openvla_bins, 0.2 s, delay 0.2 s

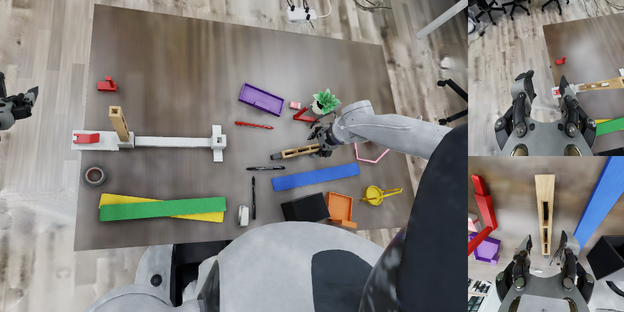R 280 -32 965, -26 24 94, 26 95 -17, 56. L -443 -139 560, -4 -66 75, 96 19 21, 47. Camera 875, 26 -24 -94

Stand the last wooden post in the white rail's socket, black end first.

125 131 142 128 128 128 118 128 128 128 128 128 128 99
